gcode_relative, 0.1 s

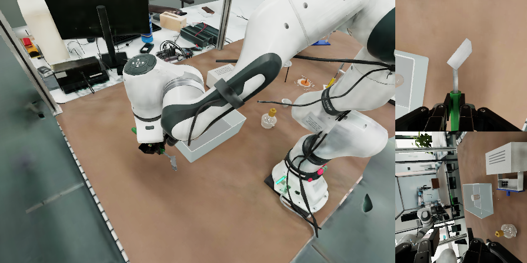R 479 57 394, 1 95 -32, -11 -32 -94, 45. L 327 938 196, 5 -8 -100, -21 97 -9, 16. Camera -57 1133 788, 48 -45 -76, -62 -78 7

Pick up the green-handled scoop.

T1 G91 G1 X0.0 Y0.0 Z0.0 A0.0 B0.0 C0.0 S45.6
T2 G91 G1 X13.9 Y-13.9 Z7.3 A-0.8 B-1.5 C-3.8 S0.4
